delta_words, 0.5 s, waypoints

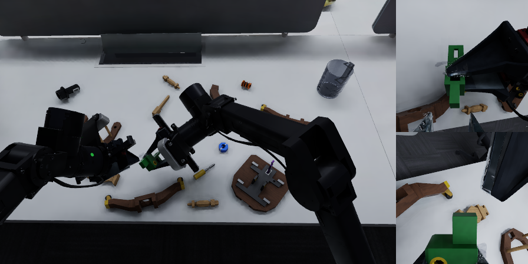R -131 618 317, -82 41 -39, -57 -59 57, 35. L -169 565 285, 48 79 38, 79 -57 20, 28. Camera 707, -2 84 54, 100 3 0

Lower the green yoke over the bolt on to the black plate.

R right 0 close 35 L right 22 down 30 away 13 tipaway 0 close 1
